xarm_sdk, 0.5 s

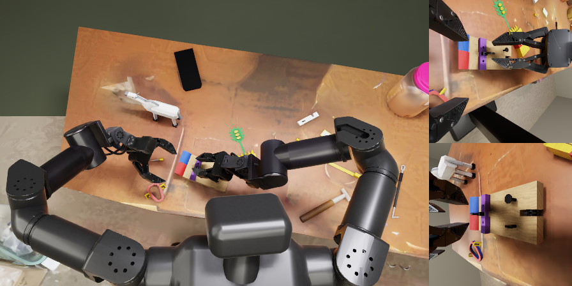R 346 102 101, 24 67 -70, -94 34 0, 35. L 331 195 110, -24 -66 -71, -94 34 0, 99. Camera 13 58 1315, 32 -1 -95, -1 -100 1
right.set_servo_cartesian([346.3, 101.9, 101.1, 179.8, 45.6, -110.1])
right.set_gripper_position(288)
left.set_servo_cartesian([331.3, 194.6, 110.0, -179.8, -44.6, -110.2])
left.set_gripper_position(819)

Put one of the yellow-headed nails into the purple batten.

right.set_servo_cartesian([352.5, 81.6, 106.4, 179.6, 44.0, -120.1])
right.set_gripper_position(292)
left.set_gripper_position(822)
